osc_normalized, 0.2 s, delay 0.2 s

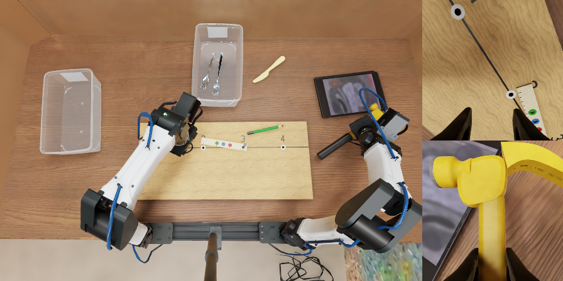R 362 -522 83, 44 -36 -82, -80 -56 -18, 22. L 301 105 129, 0 -1 -100, 85 -52 0, 35. Camera 145 0 919, 20 2 -98, 0 -100 -2

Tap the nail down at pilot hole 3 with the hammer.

[0.001, -0.044, -0.037, -0.005, 0.009, -0.055, 1.00, 0.000, 0.000, 0.000, 0.000, 0.000, 0.000, 0.27]
